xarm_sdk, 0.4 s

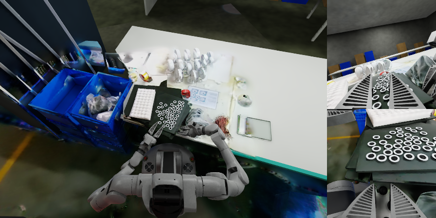R 502 -106 42, 30 68 -67, 91 -41 0, 33. L 496 65 157, 85 -52 8, -49 -83 -27, 39. Camera -129 -7 1376, 54 3 -84, 2 -100 -3
right.set_servo_cartesian([501.9, -106.0, 41.6, -179.6, -47.8, 65.3])
right.set_gripper_position(232)
left.set_servo_cartesian([495.5, 65.3, 156.7, -72.8, -73.5, -138.2])
left.set_gripper_position(279)

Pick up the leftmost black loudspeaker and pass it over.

right.set_servo_cartesian([504.7, -102.0, 32.9, -179.7, -48.0, 65.3])
right.set_gripper_position(237)
left.set_servo_cartesian([495.5, 65.1, 156.9, -72.6, -73.5, -138.5])
left.set_gripper_position(291)
